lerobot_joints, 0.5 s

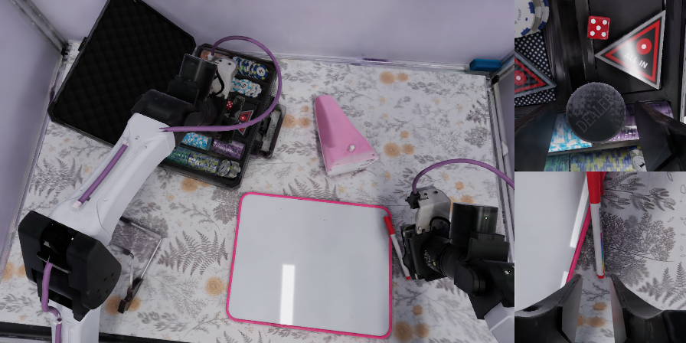R joints -1 83 52 -42 -6 -18, 269 -306 71, 30 9 -95, 30 -95 1, 27. L joints -19 136 120 -43 2 -2, 528 122 70, 47 -21 -86, -32 -95 5, 69. Camera 222 3 759, 28 2 -96, 7 -100 0
{"right_j1.pos": -1.2, "right_j2.pos": 82.6, "right_j3.pos": 51.6, "right_j4.pos": -41.7, "right_j5.pos": -5.6, "right_j6.pos": -17.8, "right_grip.pos": 31, "left_j1.pos": -18.7, "left_j2.pos": 136.1, "left_j3.pos": 120.0, "left_j4.pos": -42.6, "left_j5.pos": 2.5, "left_j6.pos": -1.6, "left_grip.pos": 79}

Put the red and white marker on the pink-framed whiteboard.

{"right_j1.pos": -1.7, "right_j2.pos": 83.8, "right_j3.pos": 51.6, "right_j4.pos": -39.6, "right_j5.pos": -6.7, "right_j6.pos": -19.7, "right_grip.pos": 32, "left_j1.pos": -19.0, "left_j2.pos": 136.3, "left_j3.pos": 119.6, "left_j4.pos": -42.2, "left_j5.pos": 2.6, "left_j6.pos": -1.3, "left_grip.pos": 80}
